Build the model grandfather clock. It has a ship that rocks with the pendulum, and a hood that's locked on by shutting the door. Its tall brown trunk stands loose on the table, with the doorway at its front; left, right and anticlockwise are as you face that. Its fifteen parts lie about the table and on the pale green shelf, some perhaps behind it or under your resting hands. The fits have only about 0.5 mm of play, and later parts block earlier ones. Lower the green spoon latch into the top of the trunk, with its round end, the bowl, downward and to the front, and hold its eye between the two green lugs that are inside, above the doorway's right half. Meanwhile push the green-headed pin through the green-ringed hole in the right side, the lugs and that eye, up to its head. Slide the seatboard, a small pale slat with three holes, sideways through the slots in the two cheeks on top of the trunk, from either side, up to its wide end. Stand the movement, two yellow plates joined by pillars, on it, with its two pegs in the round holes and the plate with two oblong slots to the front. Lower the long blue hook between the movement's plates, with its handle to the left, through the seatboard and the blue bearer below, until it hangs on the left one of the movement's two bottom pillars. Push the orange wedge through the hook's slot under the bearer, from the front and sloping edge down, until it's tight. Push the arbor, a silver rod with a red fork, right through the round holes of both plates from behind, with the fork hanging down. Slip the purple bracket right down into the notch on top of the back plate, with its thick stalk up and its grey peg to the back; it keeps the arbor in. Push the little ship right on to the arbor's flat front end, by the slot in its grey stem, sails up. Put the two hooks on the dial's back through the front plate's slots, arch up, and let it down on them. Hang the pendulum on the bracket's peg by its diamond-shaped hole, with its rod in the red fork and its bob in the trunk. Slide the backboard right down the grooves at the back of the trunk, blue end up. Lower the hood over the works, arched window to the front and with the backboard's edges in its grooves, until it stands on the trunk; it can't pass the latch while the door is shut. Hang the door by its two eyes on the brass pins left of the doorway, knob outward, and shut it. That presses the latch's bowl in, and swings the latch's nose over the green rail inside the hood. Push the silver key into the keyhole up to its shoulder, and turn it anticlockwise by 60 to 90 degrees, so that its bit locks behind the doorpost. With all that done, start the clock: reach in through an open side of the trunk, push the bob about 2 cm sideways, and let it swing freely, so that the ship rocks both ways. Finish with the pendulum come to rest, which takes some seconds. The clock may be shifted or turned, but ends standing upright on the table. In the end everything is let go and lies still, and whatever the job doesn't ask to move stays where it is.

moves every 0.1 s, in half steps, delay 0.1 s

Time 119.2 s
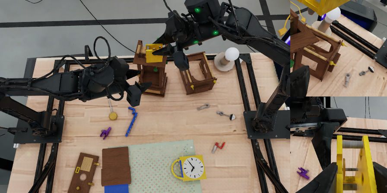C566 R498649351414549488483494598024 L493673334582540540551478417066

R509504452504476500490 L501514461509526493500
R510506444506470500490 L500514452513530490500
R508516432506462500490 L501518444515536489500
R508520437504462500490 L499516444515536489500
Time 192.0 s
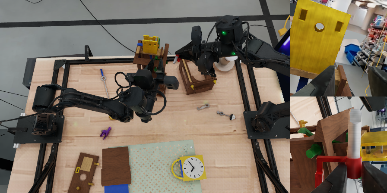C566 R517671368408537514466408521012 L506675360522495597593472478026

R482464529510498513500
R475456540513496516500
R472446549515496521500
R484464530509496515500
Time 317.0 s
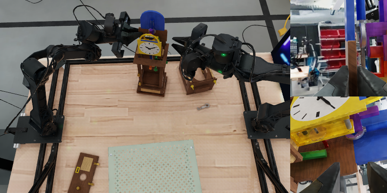C566 R515662371422519560502405533021 L490674386596473489491508401006

L502526501495502507495
L503520499495502507495
L503514499495502507495
L503510499498502506495
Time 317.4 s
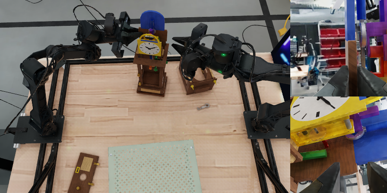C566 R515662371422519560502405533021 L490674386596473489491508401006

L503506499498502506495
L501506498496502505495
L500502500
hold
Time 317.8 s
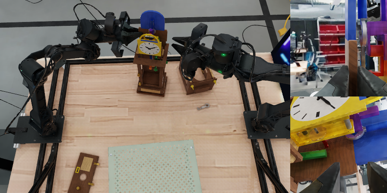C566 R515662371422519560502405533021 L490674386596476489490506401006

L502506501
hold
hold
hold
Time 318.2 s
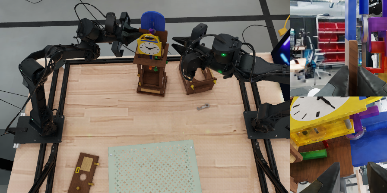C566 R515662371422519560502405533021 L490675386597477489489504401006

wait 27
L500508500
L501514498
L501512498
L501508498
L501510498
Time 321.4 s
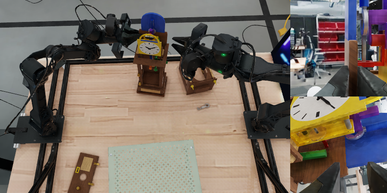C566 R515662371422519560502405533021 L490677386597477489489504401006

L503512499
L503506499
L501506498
L501510498
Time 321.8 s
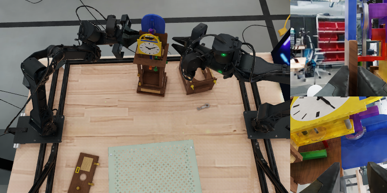C566 R515662371422519560502405533021 L490678386597477489489504401006

L503510499
L503504499
L501502498
hold
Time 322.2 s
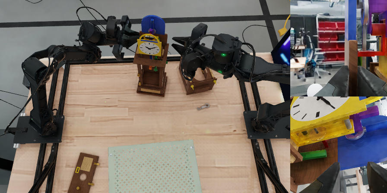C566 R515662371422519560502405533021 L490679386597477489489504401006

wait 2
L501502498500502500516
L501502498502502501516
L500500500502500501513
L499496502
L498498504
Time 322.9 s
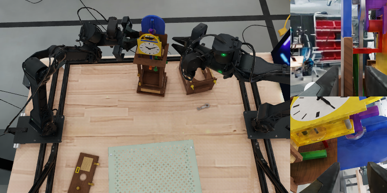C566 R515662371422519560502405533021 L491680385597478488488505401020

hold
hold
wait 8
R512524498489502491513 L488502504
R522546500478506480513 L474506505
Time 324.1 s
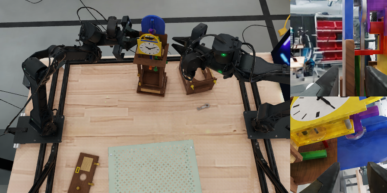C566 R516663371423521560501406534026 L490680385597478488489505401020

R528554500473508476508 L467510508
R530554499473508476500 L467510508
R532558500471508475500 L480506503
R532558500471508475500 L492502499
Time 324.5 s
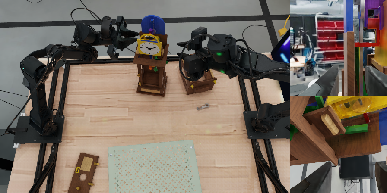C566 R521673371431543558489414550033 L485681387597478488489505401020

R531558498471508475500 L499500497
R531556498471508475500
R533556498473508476500
R535556499473508476500
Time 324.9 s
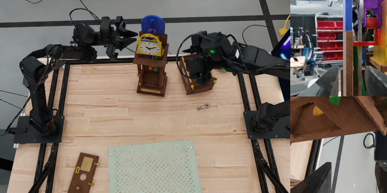C566 R529686371445567550477431568033 L484681387597478488489505401020

R534554496473508476500
R534554496471510475500
R534554496471510475500
R534556496471510475500
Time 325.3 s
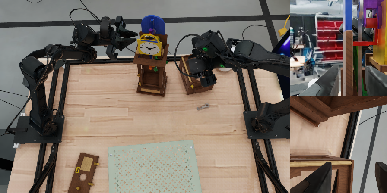C566 R536697371462584538472450582033 L484681387597478488489505401020

R534554496472508478500
R535552495472508478500
R535552495471508475500
R535550495471510475500
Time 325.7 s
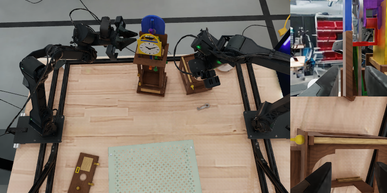C566 R543708370479595523471472591033 L484681387597478488489505401020

R520530497482506486500
R517526496485504490500
R519528497484504487500
R521532496483506484500
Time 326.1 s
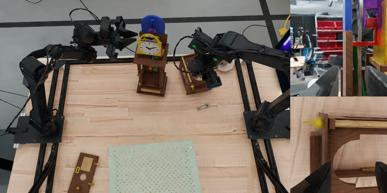C566 R547715369490599510473487595033 L484681387597478488489505401020

R512518498490504492500
R509514499491504494500
R512514498491502494500
R510514497492502493500
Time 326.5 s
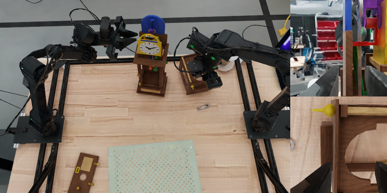C566 R550718369495600504474494597033 L484681387597478488489505401020

R509512499492502493500
R506510500493502495500
R504508500494502498500
R505508498495502496500
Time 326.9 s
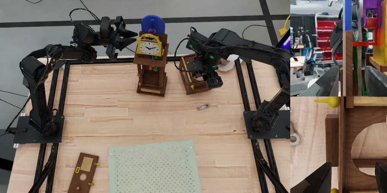C566 R551720369499600499476500597033 L484681387597478488489505401020

R507510499495502496500
R504508500495502496500
R503504499
hold
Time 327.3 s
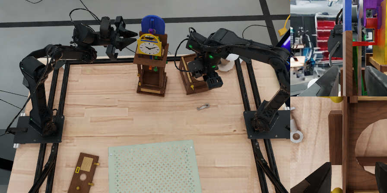C566 R553722368502600496477504597033 L484681387597478488489505401020

hold
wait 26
R499518502502500501494
R499534502500500500494
R499528502
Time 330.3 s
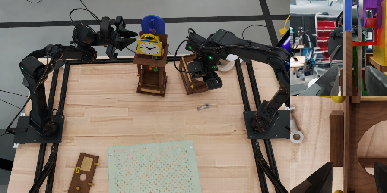C566 R552725368502600496477504597028 L484681387597478488488505401020

R499522502
R499522502
R500522500
R501512498
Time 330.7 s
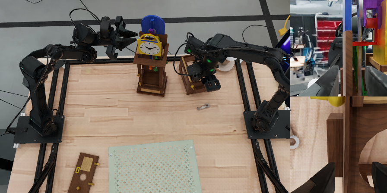C566 R552729369502600496477504597028 L484681387597478488488505401020

R500510500
R500510500
R500512500
R500510500
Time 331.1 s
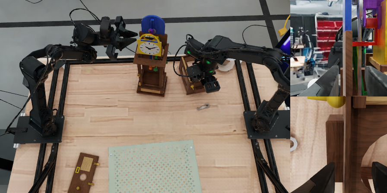C566 R552731368502600496477504597028 L484681387597478488488505401020

R500510500
R500510500
R500510500
R500504500500500500472
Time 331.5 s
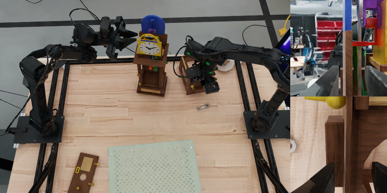C566 R552733368502600496477504597028 L484681387597478488488505401020

R500500500501500503472
R500500500501500503485
R500502500500500500488
R500500500498500499488
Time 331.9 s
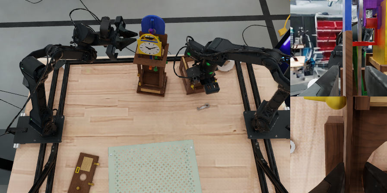C566 R552733369501600497477504597013 L484681387597478488488505401020

R499500502500500500488
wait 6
R503492499
R500484500
R500470500
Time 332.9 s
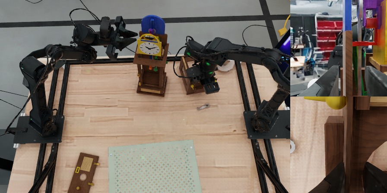C566 R552732368502600496477504597013 L484681387597478488488505401020

R498460499
R499452493
R500448489
R499466493
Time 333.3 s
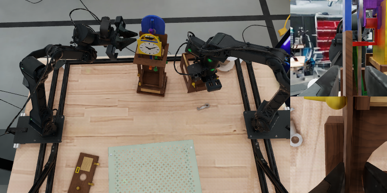C566 R552724367502600496476504597013 L484681387597478488488505401020

R501488498
hold
hold
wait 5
R492486493500508506490 L491474507505492498528
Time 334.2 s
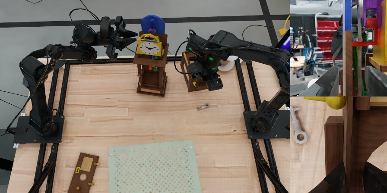C566 R552722367502600496476504597013 L484681387597478488488505401020

R485474483497514514490 L481446516510484497528
R481468477497518518490 L475432520512480496518
R487480484497512512490 L484454513510488497500
R490480483496512509490 L482456508510486497500
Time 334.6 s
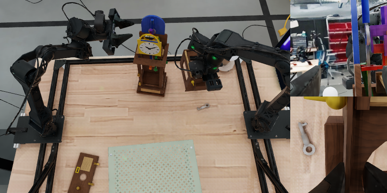C566 R549717364492600495486503599013 L481671390597476496499513401048

R489474480495516513490 L474444507512482498500
R484466476495518517490 L468432509516480498500
R490476483495512511490 L478456506509486499500
R492476482495510511490 L488452497509486499500
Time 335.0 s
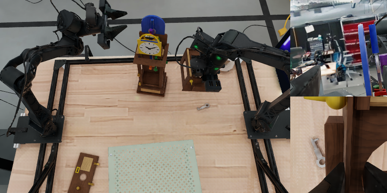C566 R548712360484598494495505600013 L477661392597475504509520402048

R490472477494514515490 L491440490512482498500
R488466471491518518490 L491428485514478497500
R492478482494512510490 L492454493510486497500
R492478482494512509490 L509460484506488500500
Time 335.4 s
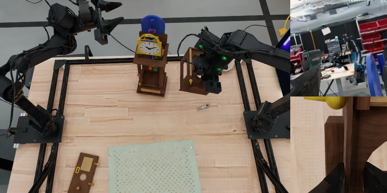C566 R545706356473596492505510599013 L475649390595473514522528406048

R492470477493514512490 L519452473508484501500
R489464474491520516490 L526440463511480500500
R492478482494512510490 L516460476507486499500
R493478484496512509490 L522470472504488502500
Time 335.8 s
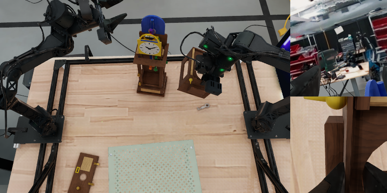C566 R544701352465593491515515598013 L479640385594473522531533411048

R493472480494516510490 L531470461505488504500
R491466475493522512490 L537462450507486505500
R494478483494514509490 L524474469506490502500
R495480485495514507490 L519480463504490506500
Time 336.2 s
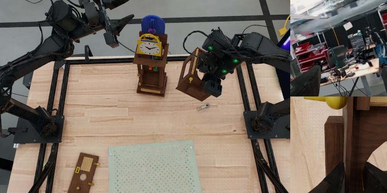C566 R543696348458590492525520595013 L485634377593475528536538415048

R495476485494518509490 L520482450505488509500
R493470480494522510490 L526474437507486509500
R494480487497514507490 L517482459506490507500
R496482490495516507490 L505490455506490511500
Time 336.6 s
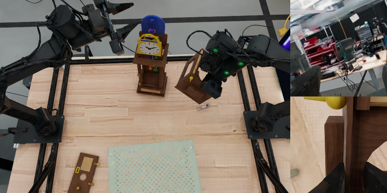C566 R542691344452588495535524591013 L489630367592479534540544419048

R494478487494520509490 L497492443509488515500
R494474483494524510490 L497490428512486518500
R496482490497514507490 L496492455508490512500
R495482491495514507490 L487498458509490515500
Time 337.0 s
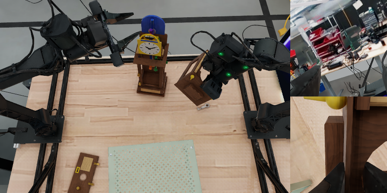C566 R541687342447585499545529585013 L488628356591486539541553426048

R496476490494520510490 L476500447512488518500
R494476487494524510490 L474500442514488519500
R494476489494524510490 L463502448518490520500
R492472488490526513490 L455508452518488525500
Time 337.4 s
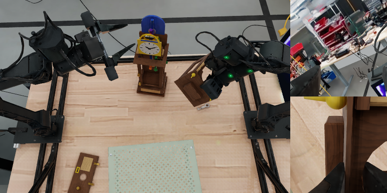C566 R540683340443582503553534578013 L484628347590492544539563433048

R491474490493522512490 L461506458516492519500
R489476489491522511490 L455508467518492520500
R488472487490524515490 L445510465521492523500
R491478490492520514490 L455508473518492520500
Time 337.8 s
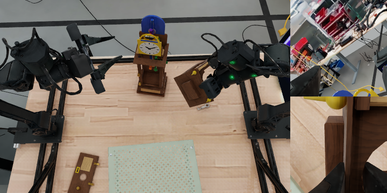C566 R538678337436576509563545564013 L472630338588500548530579446048

R485476490492520514490 L457516478518492520500
R479472487489524517490 L455530478519490527500
R473466482485530522490 L463550474521490532500
R469466481485530522490 L480564475518490535500
